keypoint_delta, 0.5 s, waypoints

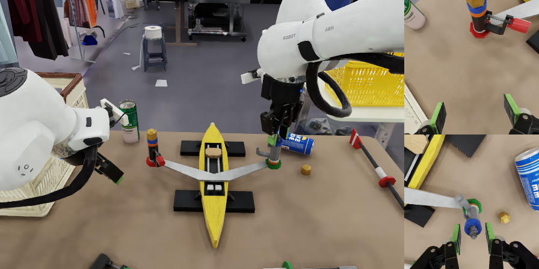R 204 452 662, 1 100 0, 78 0 63, 42. L -226 491 564, 17 88 45, 82 12 -55, 88. Camera 585, 1 56 83, 100 -2 0

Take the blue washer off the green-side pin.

R500508501531500523468501473
